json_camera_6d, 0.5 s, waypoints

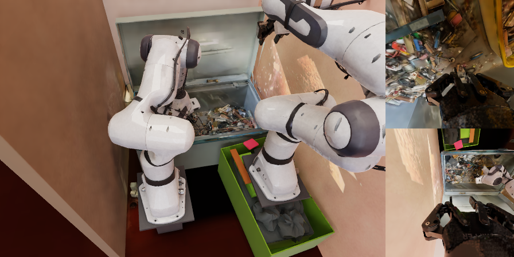R 289 -333 910, -5 36 93, -98 15 -11, 56. L -27 -37 1461, 11 38 92, -92 -32 24, 23. Camera 1138, -1 -65 -76
{"right": {"position": [0.289, -0.333, 0.910], "rotation": [0.179, 0.921, -0.347, -0.982, 0.148, -0.113], "gripper": 0.056}, "left": {"position": [-0.027, -0.037, 1.461], "rotation": [-0.384, 0.868, -0.314, -0.917, -0.320, 0.239], "gripper": 0.023}}

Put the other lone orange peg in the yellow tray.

{"right": {"position": [0.289, -0.333, 0.910], "rotation": [0.180, 0.921, -0.346, -0.982, 0.149, -0.113], "gripper": 0.056}, "left": {"position": [-0.022, -0.023, 1.499], "rotation": [-0.328, 0.883, -0.336, -0.941, -0.276, 0.196], "gripper": 0.023}}
